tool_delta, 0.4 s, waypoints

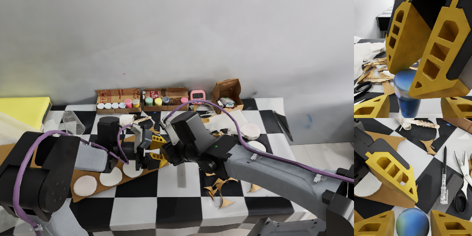R -17 577 390, -45 69 57, 79 0 62, 27. L -36 598 384, 99 12 6, 6 -2 -100, 43. Camera 723, 0 75 66, 100 0 0

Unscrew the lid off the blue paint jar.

R500499500500500500489 L494495513505497499499
